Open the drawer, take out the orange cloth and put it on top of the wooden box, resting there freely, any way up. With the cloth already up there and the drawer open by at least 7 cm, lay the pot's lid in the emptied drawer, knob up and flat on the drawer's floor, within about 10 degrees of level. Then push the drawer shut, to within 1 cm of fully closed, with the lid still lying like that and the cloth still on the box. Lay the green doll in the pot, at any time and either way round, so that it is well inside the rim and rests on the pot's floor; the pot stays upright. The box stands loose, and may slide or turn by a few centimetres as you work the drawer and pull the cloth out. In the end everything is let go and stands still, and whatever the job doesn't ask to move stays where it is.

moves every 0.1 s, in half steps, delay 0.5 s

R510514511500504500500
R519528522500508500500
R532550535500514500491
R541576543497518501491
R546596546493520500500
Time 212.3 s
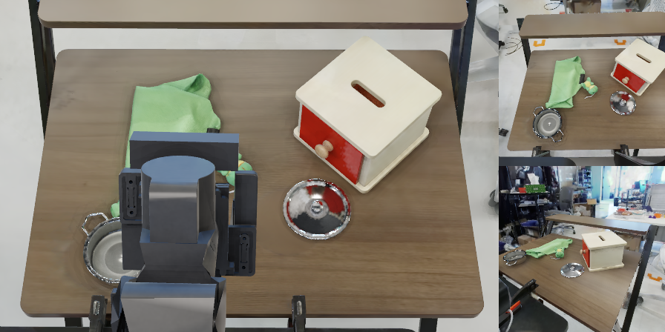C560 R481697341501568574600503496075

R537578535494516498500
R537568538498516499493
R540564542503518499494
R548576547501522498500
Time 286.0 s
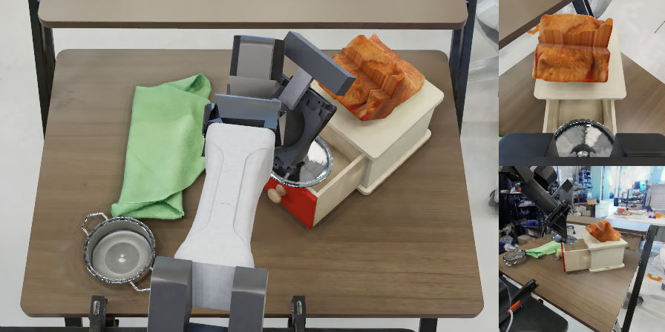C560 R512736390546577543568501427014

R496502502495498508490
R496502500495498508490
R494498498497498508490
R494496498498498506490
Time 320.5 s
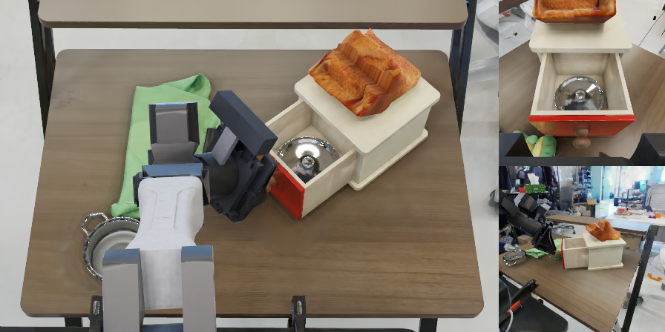C560 R499754387562564546560498420039

R501494503
R501492503
R501494503
R501494503
R501494503
R501494503
R501494503
R501494503
R501494503
R501494503
R507498507
R517502511504498498500
R535510523506496494500
R551520532507492493500
R557528529502494494500
R550538525498494496500
R536546521491494499500
R529542521491494499500
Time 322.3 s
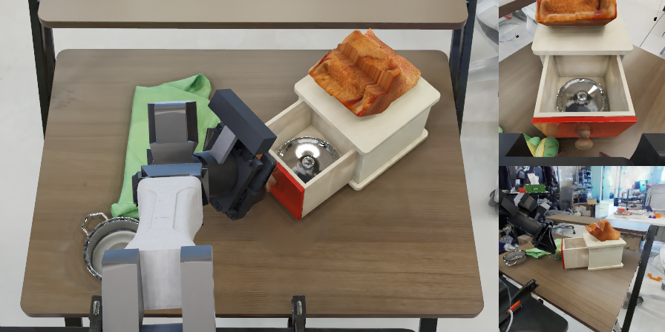C560 R499753389562562547561500420039

R530538524493494500500
R531538522492494502500
R533540523492494502500
R531540522492496502500
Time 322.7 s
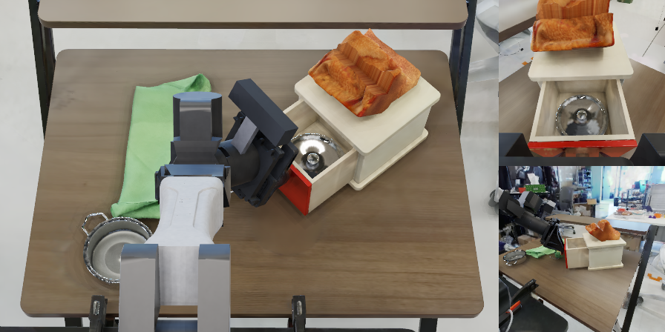C560 R507751394564557551561503421039

R529542518491494504500
R527542517489494502500
R525544516489494502500
R527544517489494502500
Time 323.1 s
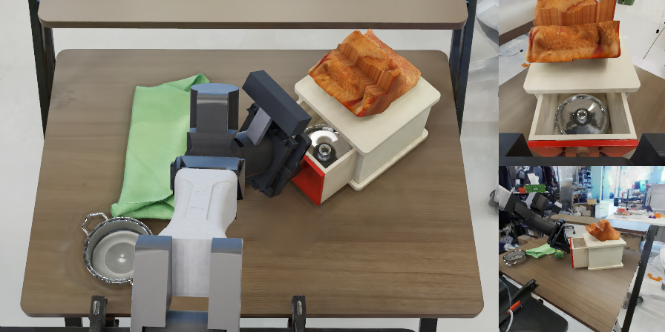C560 R512752398564556552561502421039

R526544514488494504500
R524544511486494503500
R521544508486496503500
R513544501486496503500
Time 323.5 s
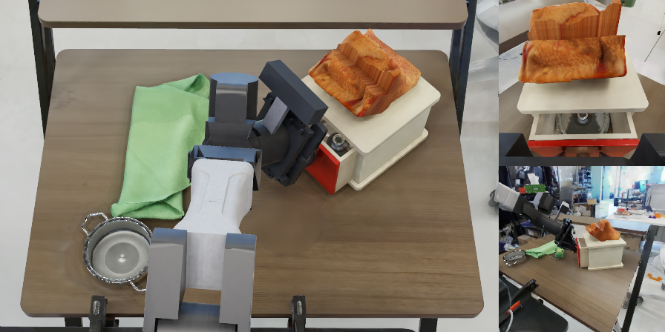C560 R517752403565556552561503421039

R512544500486496503500
R511544498488496504500
R513544501488496504500
R514544500488496504500
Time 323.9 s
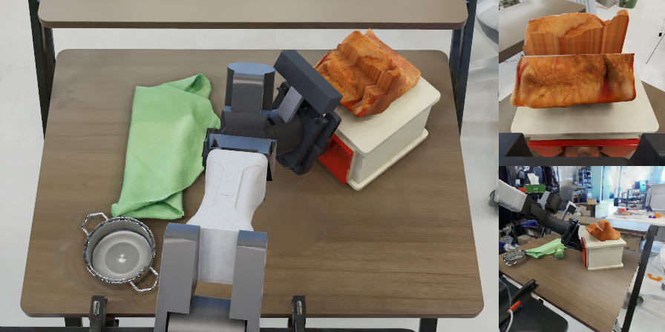C560 R521752407565555553561504421039

R514544500488496504500
R512544496488496504500
R510546495488496504500
R508546491489496502500
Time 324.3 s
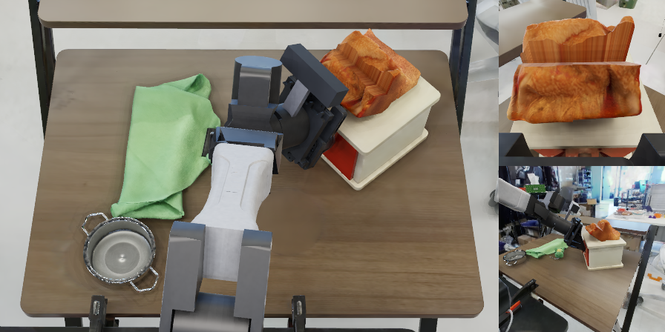C560 R523752409565555552561503421039

R508546491489496502500
R506546490489496502500
R506546490489496502500
R506542490489498502500
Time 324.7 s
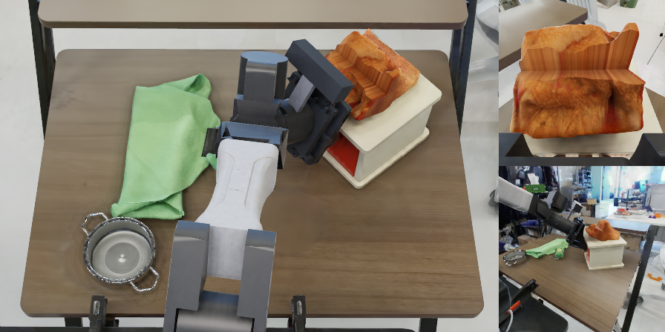C560 R524752410564556553562503421039

R503532492492498502500
R499514497
R494496501
R493488503
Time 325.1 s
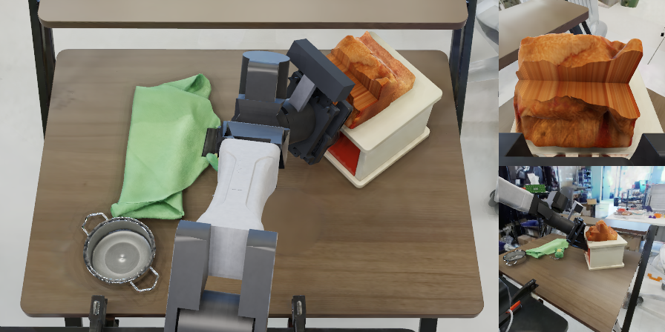C560 R524753410563557553562503422039

R494490501
R497492501
R498492499
R500492500
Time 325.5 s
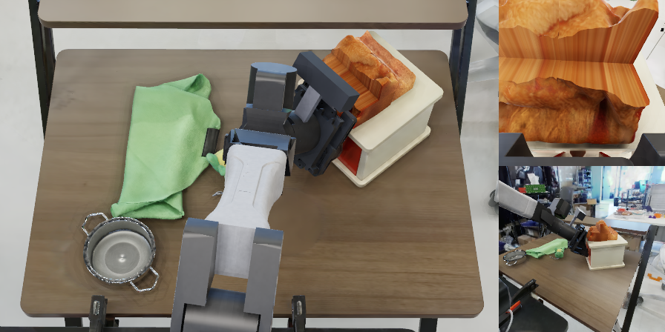C560 R526759408563560550563500422039

R500492500
R502492501
R502492501
R502492501
